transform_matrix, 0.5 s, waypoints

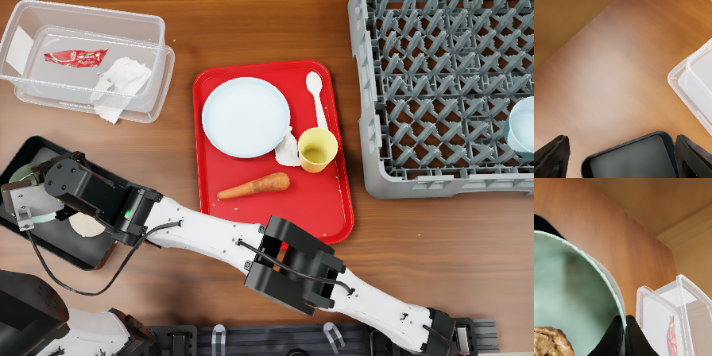R 295 410 152, 45 82 -35, 70 -7 71, 4. L 342 545 281, 47 42 -78, 67 -75 0, 66. Camera 43 32 891, 30 -2 -95, -3 -100 1
right matrix: -0.562 0.696 0.447 0.295 0.565 -0.072 0.822 0.410 0.604 0.715 -0.353 0.152; gripper: 0.004
left matrix: 0.580 0.666 0.470 0.342 0.518 -0.746 0.418 0.545 0.629 0.002 -0.778 0.281; gripper: 0.066

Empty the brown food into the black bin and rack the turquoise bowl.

right matrix: -0.846 0.305 0.437 0.277 0.460 0.006 0.888 0.430 0.269 0.952 -0.145 0.153; gripper: 0.000
left matrix: 0.579 0.649 0.493 0.338 0.495 -0.761 0.420 0.538 0.648 0.001 -0.762 0.291
